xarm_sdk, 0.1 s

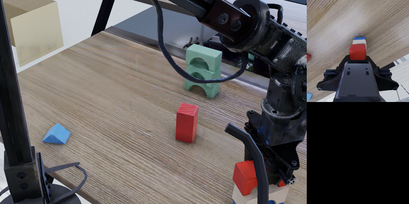R 219 -160 83, 1 1 -100, -62 -78 -1, 29. Camera -131 -243 426, 66 47 -59, 58 -82 0
arm.set_servo_cartesian([219.2, -159.7, 82.5, -179.3, -0.1, -38.5])
arm.set_gripper_position(444)

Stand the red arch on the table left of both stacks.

arm.set_servo_cartesian([217.4, -158.6, 104.7, -179.2, 1.1, -38.9])
arm.set_gripper_position(0)
